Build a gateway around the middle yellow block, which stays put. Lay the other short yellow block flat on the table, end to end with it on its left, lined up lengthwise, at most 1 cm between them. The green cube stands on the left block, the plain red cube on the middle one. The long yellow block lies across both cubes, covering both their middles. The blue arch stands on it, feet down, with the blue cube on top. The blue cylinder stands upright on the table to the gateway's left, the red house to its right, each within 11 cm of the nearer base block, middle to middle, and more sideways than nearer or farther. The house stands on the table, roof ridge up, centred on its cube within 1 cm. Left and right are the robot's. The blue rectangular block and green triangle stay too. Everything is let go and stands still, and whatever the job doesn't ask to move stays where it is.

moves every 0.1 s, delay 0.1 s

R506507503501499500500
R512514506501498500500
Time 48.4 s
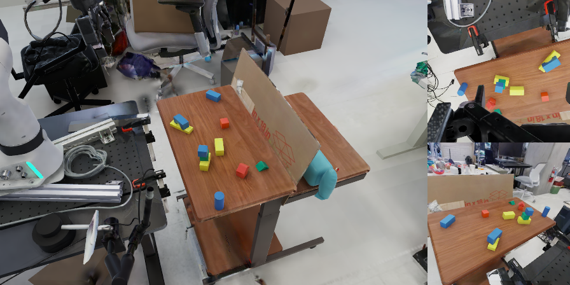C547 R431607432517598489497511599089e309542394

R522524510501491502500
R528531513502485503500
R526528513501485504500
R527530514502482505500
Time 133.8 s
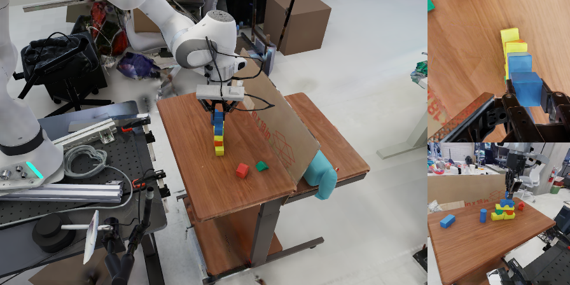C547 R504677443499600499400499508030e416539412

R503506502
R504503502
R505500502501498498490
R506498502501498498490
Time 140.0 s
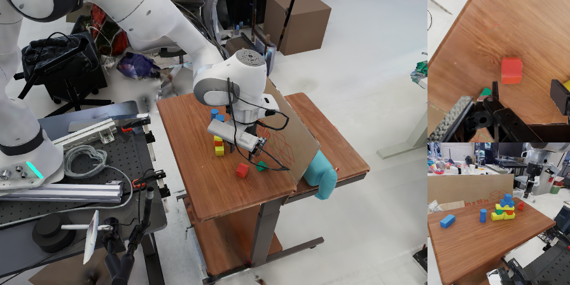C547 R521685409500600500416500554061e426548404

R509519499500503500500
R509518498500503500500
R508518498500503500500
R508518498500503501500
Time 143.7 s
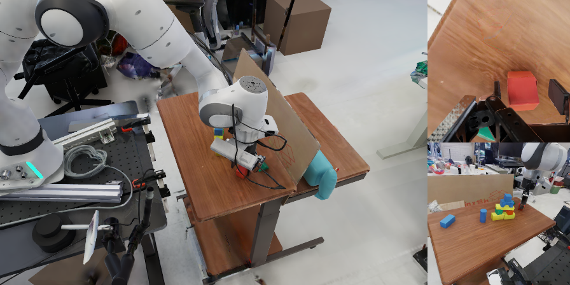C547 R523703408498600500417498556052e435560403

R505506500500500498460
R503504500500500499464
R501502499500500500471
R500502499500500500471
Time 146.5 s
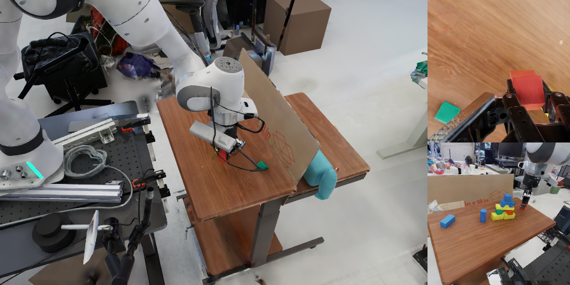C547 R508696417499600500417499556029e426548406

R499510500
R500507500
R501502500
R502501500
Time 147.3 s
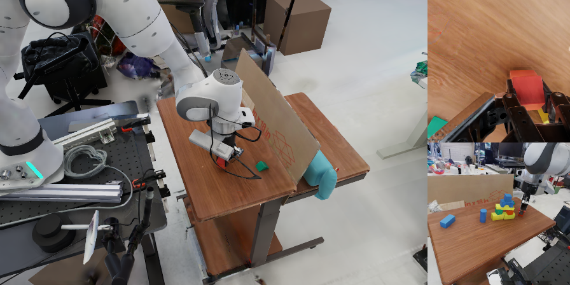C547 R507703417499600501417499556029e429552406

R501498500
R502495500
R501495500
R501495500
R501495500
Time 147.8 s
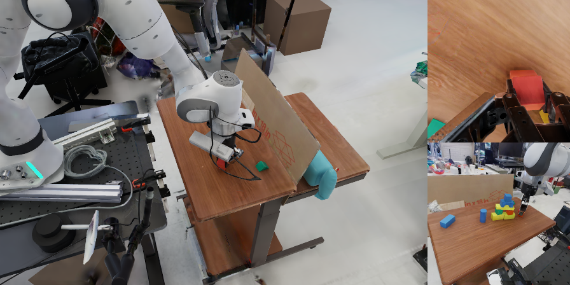C547 R507704417499600500417499556029e430553406

R500496501
R500496501
R499496500
R499497499
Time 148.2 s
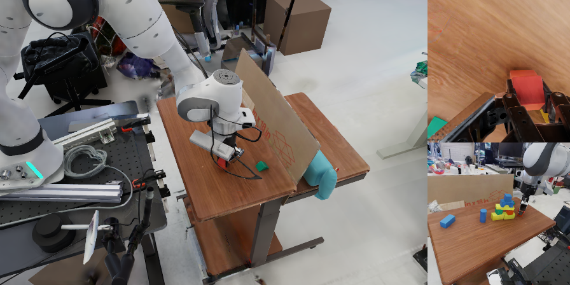C547 R508704417500600500417500556029e430553406

R498497499
R498497499
R498497500
R497497500
R497498500
R496499500
R496499500
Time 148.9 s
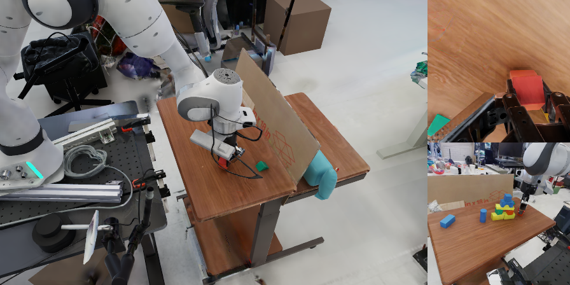C547 R509703417500600500417500556029e430553407

R496500500
R497500500
R498500500
hold
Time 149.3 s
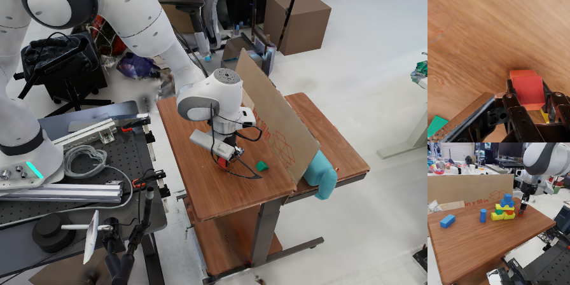C547 R508703417499600499417500556029e429553406

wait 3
R500501500
R500502500
R500502500501500500531
R500502500501500499531
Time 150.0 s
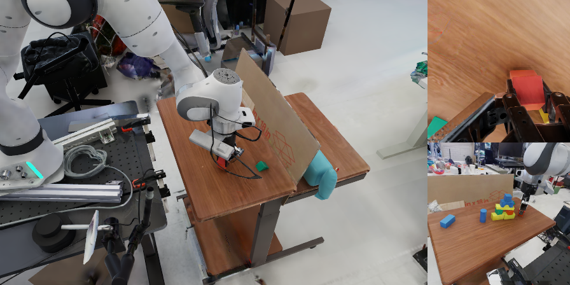C547 R507703417499600499417500556029e429552406

R501501500501500499531
R501501500501500499522
R502501500501500499512
hold
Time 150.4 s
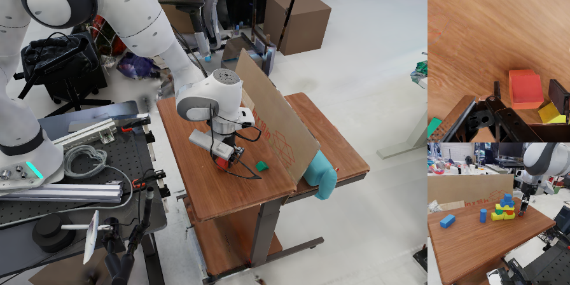C547 R507703417499600499417500556059e429552406

hold
hold
R501501501
R501501501
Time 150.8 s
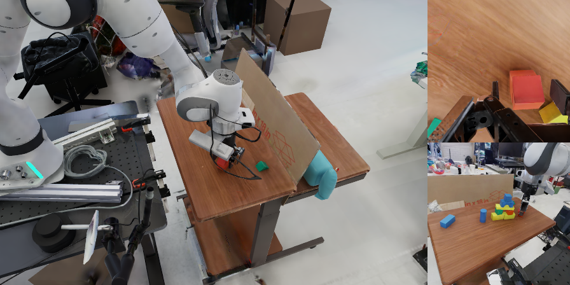C547 R507703417499600500417499556060e429552406

hold
hold
hold
R501491500
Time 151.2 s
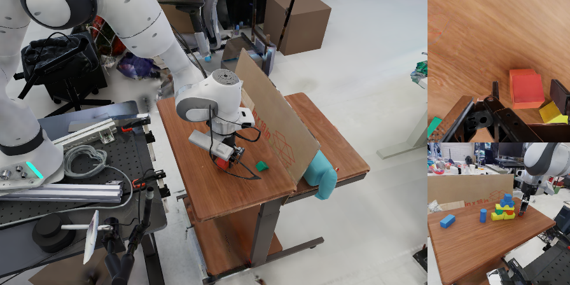C547 R508703417500600500417500556060e429552406

R500482500
R500463500
R497447500
R491432499
R486424498
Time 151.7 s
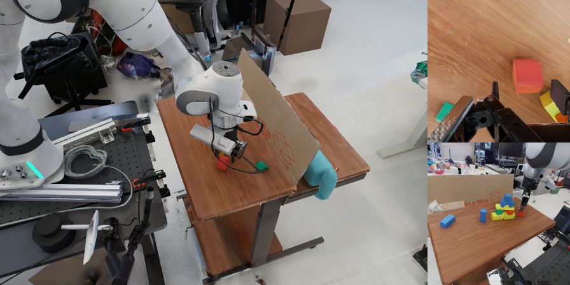C547 R510692417502600500417502556060e424546405

R477422497499500503500
R470424497500500503500
R460436497500500503500
R454446497501500503500
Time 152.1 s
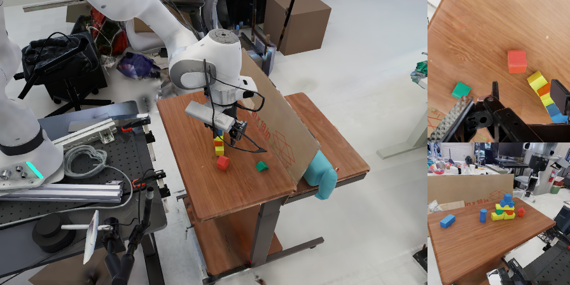C547 R506670416502600499417503555060e411535405

R462466498501501503500
R473481499501501503500
R483492500501501503500
R490498502501500503500
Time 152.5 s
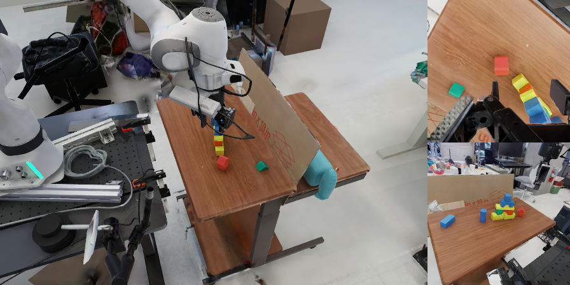C547 R499662415502600499417503556060e401529405

R494499502502500503500
R496498502502500503500
R498497502
R500497501
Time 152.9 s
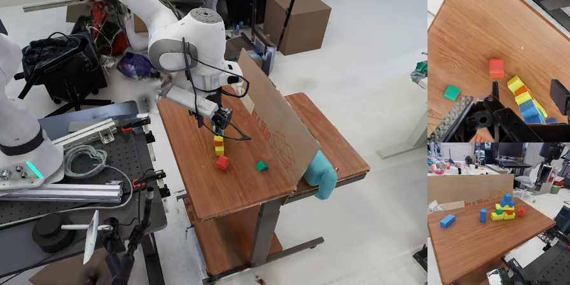C547 R496662415501600500417501556060e400528405

R502497501
R503497501
R502498501
R502500500
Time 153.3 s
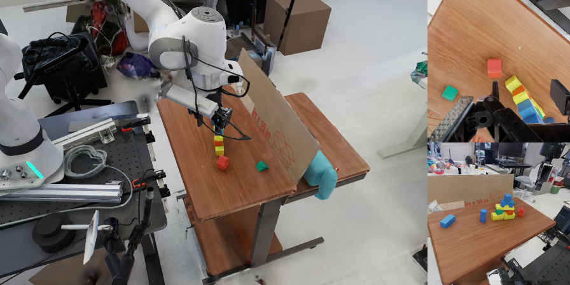C547 R496662416500600500417499556060e400528405

hold
hold
hold
hold
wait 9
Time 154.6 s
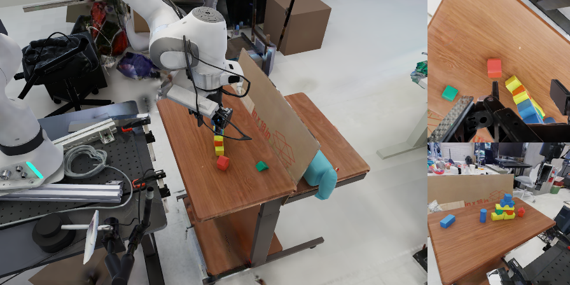C547 R496662416499600500417499556060e400528405

done
